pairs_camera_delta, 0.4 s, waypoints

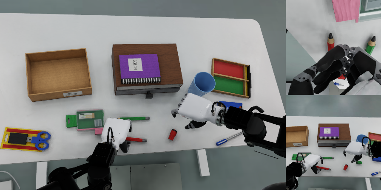R 130 92 880, -47 59 66, -73 -68 9, 45, tips -45 115 187, -46 179 203, -49 123 148, -68 130 138, -87 137 128. L -46 146 893, 46 35 81, 7 -93 36, 33, tips 36 108 189, 39 178 200, 43 125 148, 65 130 140, 85 134 133. Camera 911, 17 -35 -92

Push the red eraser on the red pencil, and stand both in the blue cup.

R: position x=-17 y=+41 z=+41 rotation rx=+15.7 ry=+6.1 rz=-16.3 grip=-3 | L: position x=+0 y=+1 z=+0 rotation rx=-0.1 ry=+0.0 rz=+0.0 grip=-2
